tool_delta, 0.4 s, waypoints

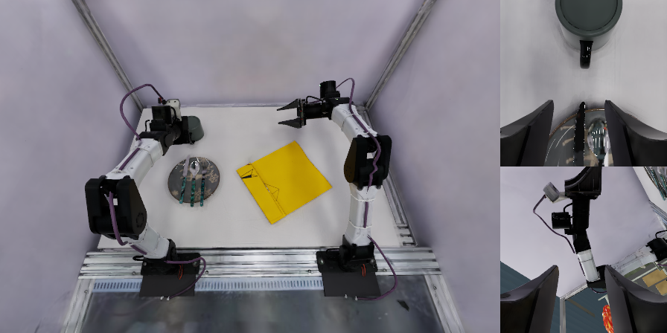R 104 628 588, -97 23 10, 12 78 -62, 45. L -289 709 562, -3 65 76, 100 1 3, 50. Camera 855, -2 86 51, 100 2 0

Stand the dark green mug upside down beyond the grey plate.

done
